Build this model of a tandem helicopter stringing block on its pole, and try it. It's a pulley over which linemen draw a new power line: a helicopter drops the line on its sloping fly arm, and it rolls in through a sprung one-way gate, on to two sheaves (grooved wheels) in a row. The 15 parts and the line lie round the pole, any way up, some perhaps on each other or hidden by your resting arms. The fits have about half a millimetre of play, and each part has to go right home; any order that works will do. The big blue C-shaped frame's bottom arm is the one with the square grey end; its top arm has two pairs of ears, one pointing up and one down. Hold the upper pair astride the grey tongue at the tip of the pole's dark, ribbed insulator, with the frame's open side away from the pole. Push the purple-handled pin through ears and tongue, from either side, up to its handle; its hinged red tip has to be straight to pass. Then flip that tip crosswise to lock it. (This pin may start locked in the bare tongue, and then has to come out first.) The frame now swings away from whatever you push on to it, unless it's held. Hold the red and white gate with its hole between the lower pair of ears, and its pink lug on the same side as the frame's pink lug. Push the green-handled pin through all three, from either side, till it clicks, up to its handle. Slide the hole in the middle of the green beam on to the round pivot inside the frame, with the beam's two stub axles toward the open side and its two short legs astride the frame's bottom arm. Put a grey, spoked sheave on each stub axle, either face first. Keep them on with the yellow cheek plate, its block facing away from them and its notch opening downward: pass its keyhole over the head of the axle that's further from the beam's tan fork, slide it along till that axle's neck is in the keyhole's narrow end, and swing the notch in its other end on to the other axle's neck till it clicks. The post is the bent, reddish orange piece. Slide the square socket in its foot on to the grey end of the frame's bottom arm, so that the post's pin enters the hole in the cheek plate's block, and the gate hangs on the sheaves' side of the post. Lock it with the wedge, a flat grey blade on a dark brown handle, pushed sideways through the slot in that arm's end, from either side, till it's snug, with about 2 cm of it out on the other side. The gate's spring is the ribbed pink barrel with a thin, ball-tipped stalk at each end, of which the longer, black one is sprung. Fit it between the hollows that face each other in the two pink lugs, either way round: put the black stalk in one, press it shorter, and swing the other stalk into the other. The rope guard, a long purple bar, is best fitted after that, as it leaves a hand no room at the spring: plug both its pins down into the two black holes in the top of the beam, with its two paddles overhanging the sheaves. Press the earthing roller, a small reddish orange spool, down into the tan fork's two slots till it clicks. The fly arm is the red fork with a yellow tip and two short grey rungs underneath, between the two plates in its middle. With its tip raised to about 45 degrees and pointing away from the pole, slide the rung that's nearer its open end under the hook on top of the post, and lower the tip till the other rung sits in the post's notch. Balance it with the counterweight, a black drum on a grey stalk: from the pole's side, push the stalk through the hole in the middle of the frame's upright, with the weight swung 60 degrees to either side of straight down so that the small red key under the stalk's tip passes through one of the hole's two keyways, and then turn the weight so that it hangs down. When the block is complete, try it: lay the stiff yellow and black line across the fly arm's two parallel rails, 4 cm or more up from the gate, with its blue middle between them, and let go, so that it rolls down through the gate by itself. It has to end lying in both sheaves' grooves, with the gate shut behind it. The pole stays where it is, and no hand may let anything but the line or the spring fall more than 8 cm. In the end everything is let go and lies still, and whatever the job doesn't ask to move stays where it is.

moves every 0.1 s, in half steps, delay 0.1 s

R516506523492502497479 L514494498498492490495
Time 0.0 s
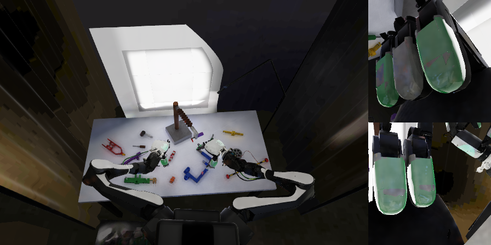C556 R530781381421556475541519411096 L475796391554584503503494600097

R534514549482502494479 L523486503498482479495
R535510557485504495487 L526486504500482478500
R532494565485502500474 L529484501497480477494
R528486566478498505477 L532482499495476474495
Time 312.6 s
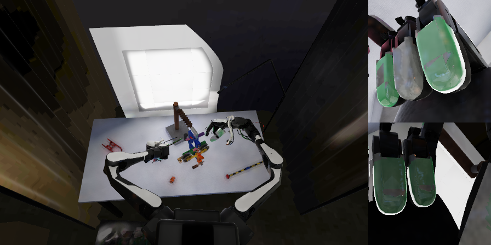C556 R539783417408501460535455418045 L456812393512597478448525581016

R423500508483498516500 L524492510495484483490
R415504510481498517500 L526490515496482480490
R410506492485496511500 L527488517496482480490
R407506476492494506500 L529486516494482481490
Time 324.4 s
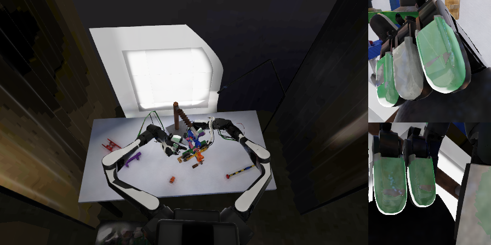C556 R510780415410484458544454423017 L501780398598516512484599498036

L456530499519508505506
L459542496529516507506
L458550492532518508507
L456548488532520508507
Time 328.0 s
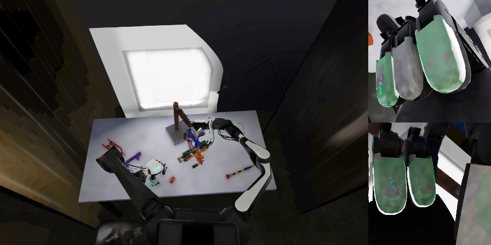C556 R510780415410484458544454423017 L464820365551582474546499589053

hold
hold
L520498502493500488500
L541494504485500476500
L551496509486500471500
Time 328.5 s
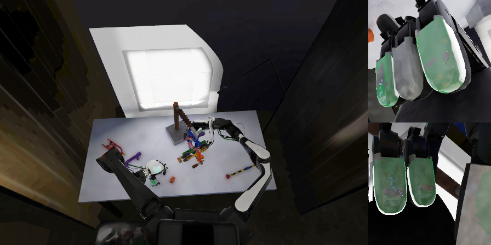C556 R510780415410484458544454423017 L466819364556578471546500589053

L550498511488500472500
L550514501492500482500
L549526492496500491500
L544528486496500495500
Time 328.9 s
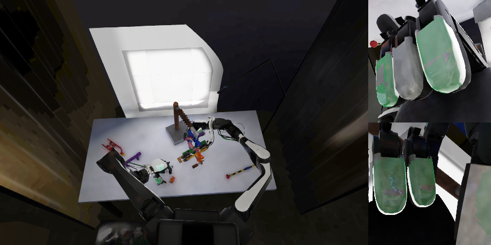C556 R510780415410484458544454423017 L476820365567566466546499589053

L537526484
L520514491499500498491
L509506496499500498491
L508506494499500498495
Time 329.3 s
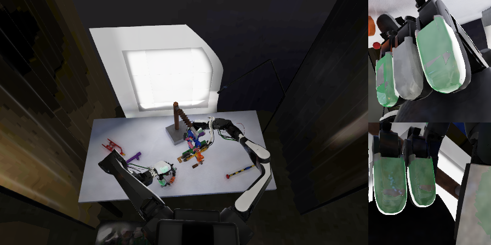C556 R510780415410484458544454423017 L480823364567565465546500589052

L507506497
L507506497
L507506495
L507506495
L507506497497500499491
L507506497497500499491
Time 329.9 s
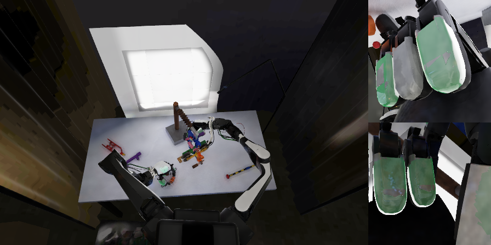C556 R510780415410484458544454423017 L480823364568565466546499589048

L506506498498500501494
L506506498
L506506498
L506506498
L506506498
L506506498500500500485
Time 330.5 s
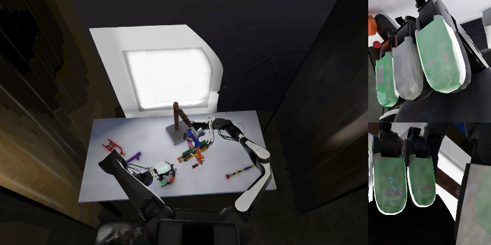C556 R510780415410484458544454423017 L480823363568564465546499589042

L506508498500500500485
L504506498500500500481
L502506499500500500484
L502506499500500500484
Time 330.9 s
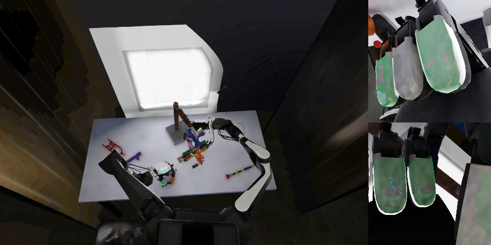C556 R510780415410484458544454423017 L480823363568564465546499589036

L504506498498500501484
L504506498
L502506499
L502506499
L504488498
L504472498
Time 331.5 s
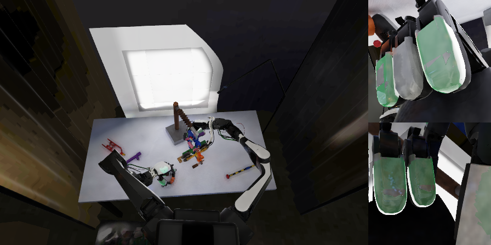C556 R510780415410484458544454423017 L481823363568564465546499589036

L501460502
L500454504
L498468505
L497484503
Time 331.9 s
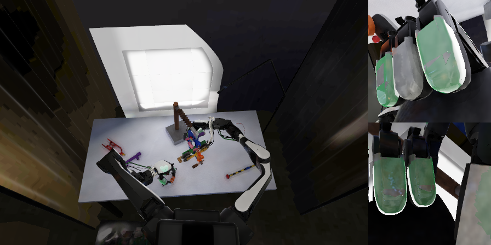C556 R510780415410484458544454423017 L481818363568564465546500589036

L496494502
L498496501
L498496501
hold
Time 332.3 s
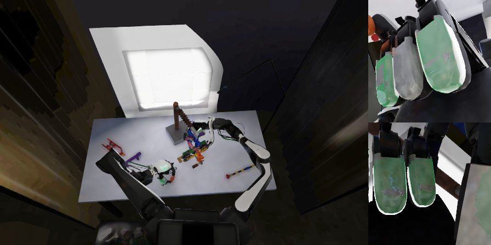C556 R510780415410484458544454423017 L481817363568564465546500589036

hold
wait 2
L501476508502498499490
L504452514502494499490
L507434538507478497490
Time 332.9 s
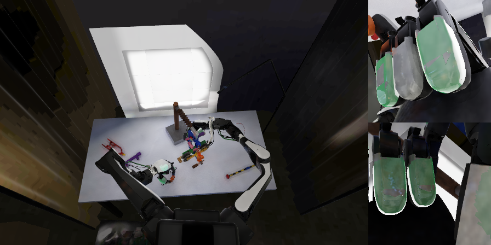C556 R510780415410484458544454423017 L481814363568564465546500589036

L511428556511466495490
L514430553507462491490
L518432542505462487490
L518440533505462485490
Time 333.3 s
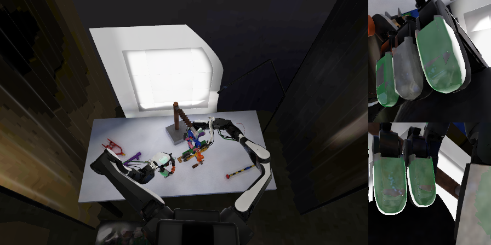C556 R510780415410484458544454423017 L483801373576563485524494597036

L521444528503464481490
L522456521500464480490
L522466521500464480490
L522476517498464479490
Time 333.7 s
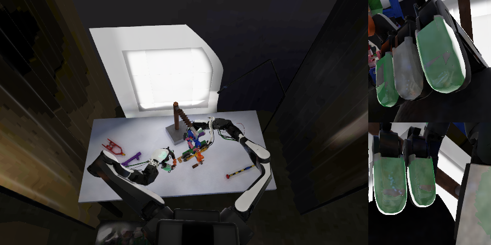C556 R510780415410484458544454423017 L485792380584554508496492600036

L524486516498464479490
L525496513496464480490
L526500511497468482490
L523502503497480488490
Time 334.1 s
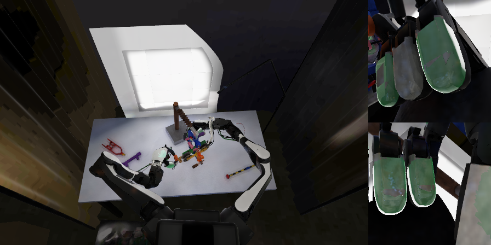C556 R510780415410484458544454423017 L487790384584544530469495595036

L520506502499488492490
L518508506499488492490
L514510507498486494490
L514510507498486494490
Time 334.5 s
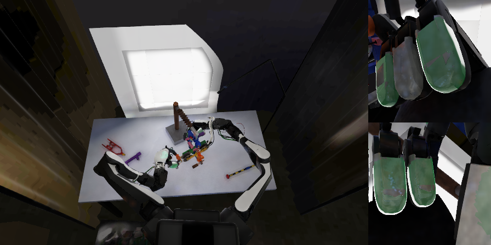C556 R510780415410484458544454423017 L490790385583540538459499591036

L515510509498486494490
L511508506498490496490
L510504502
L505502502
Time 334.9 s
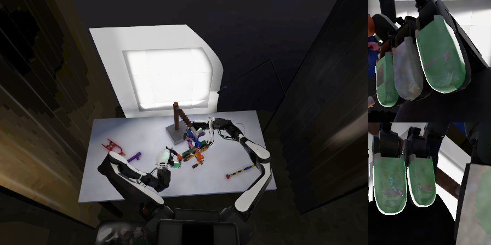C556 R510780415410484458544454423017 L492792386581538544452501588036

hold
hold
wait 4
L497506499
L497512497498500501490
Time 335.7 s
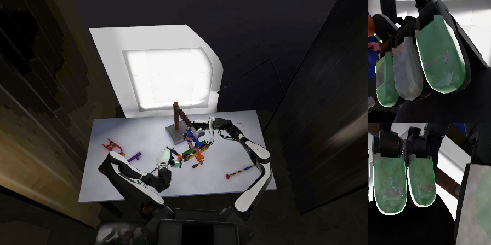C556 R510780415410484458544454423017 L493792386581538545451501587036

L498516496496500500490
L498512496
L499506498
hold
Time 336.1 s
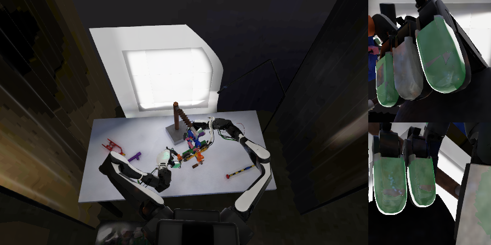C556 R510780415410484458544454423017 L492794386581539544451502587036

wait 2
L501508497
L501514497
L501520497
L502522499
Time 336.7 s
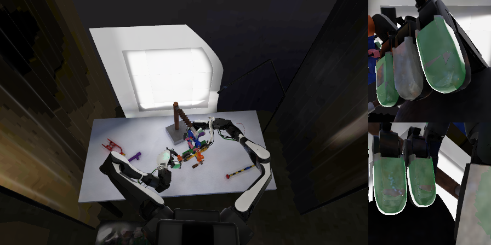C556 R510780415410484458544454423017 L493795386581539544451503587036

L500522500
L500522500
L499520498
L497518499
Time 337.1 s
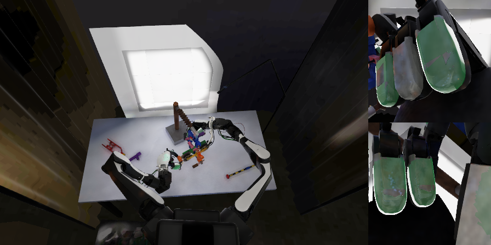C556 R510780415410485458544454423017 L492799386581538544451502587036

L499516498
L497516497
L498520496
L497524497
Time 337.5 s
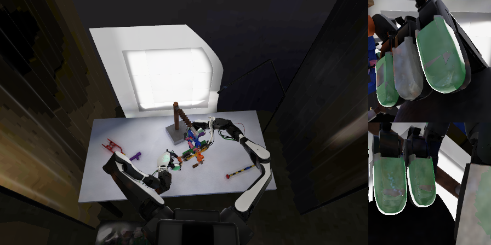C556 R510780415410485459544454423017 L492801386581538544451502587036

L497518497
L497516497496500506490
L498508496493500505490
L499500498495500504490
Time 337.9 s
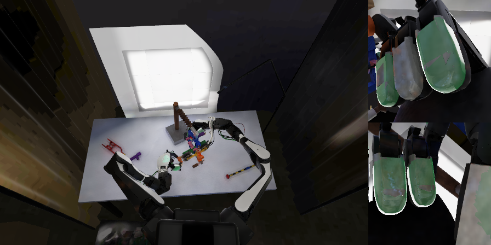C556 R510780415410485459544454422017 L492802386581537545451501587036

L499492498
L502488499
L500484500
L500478500
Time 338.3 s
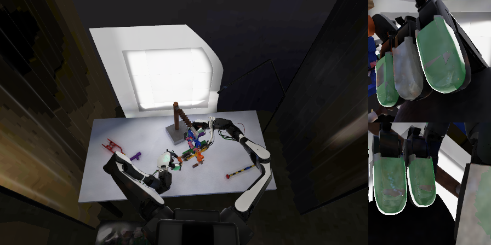C556 R510780415410484459544454423017 L492801386581540544451502587036

L498484501
L497492499
hold
hold
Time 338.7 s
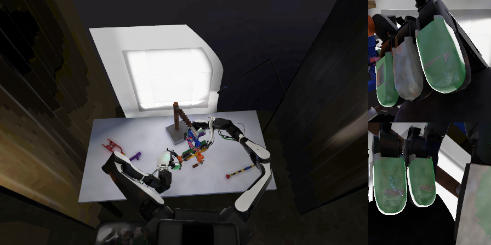C556 R510780415410484459544454423017 L493799386581539544451502587036

hold
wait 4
L500500500498500501533
L500500500500500500533
L501500502500500500524
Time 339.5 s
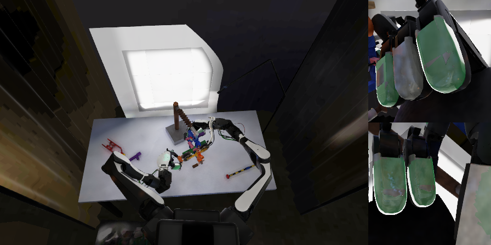C556 R510780415410484459544454423017 L492799386580540544451502587043

L503500501500500500515
L502500499499500498510
L502500499499500498507
L500500500500500500505
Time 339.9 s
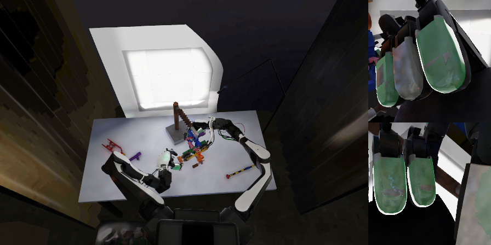C556 R510780415410485459544454423017 L492799386580540544451502587058

L500500500500500500505
L500500500500500500505
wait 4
L480492489
L460482478
L436480481500504504500
L423482491500506506500
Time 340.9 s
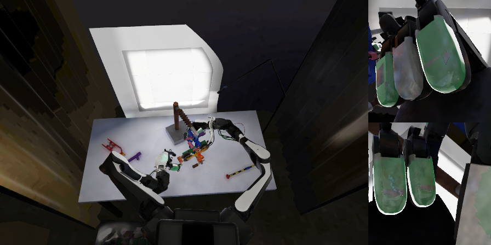C556 R510780415410485459544454423017 L489796383582538543452503588059

L417484498501506508500
L415484505498512510500
L416482512494520511500
L416482518493522514500
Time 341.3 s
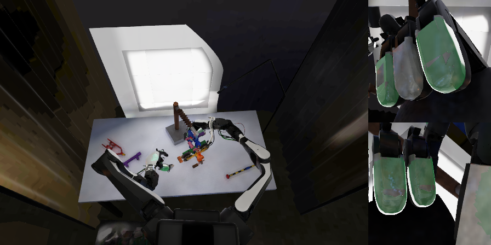C556 R510780415410485459544454423017 L476793382585539535459505591059

L415474514489524515496
L423468502482528514500
L426468494475524517495
L430468488471520519500
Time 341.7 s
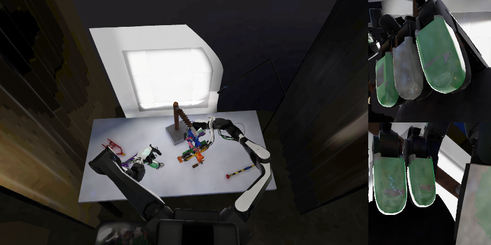C556 R510780415410485459544454423017 L465789382588544515477515596059

L436470481468512518494
L437476479467508520495
L435482475468500522494
L433488476468494522495
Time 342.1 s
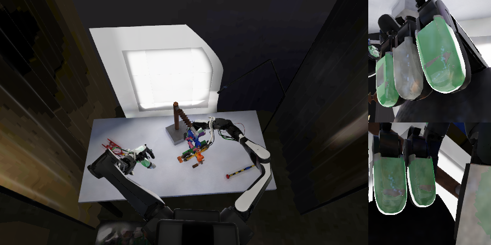C556 R510780415410485459544454423017 L454785376585553494483537591054

L430496478471490523494
L427502481475486528495
L424510484478482529494
L424514491483480531495
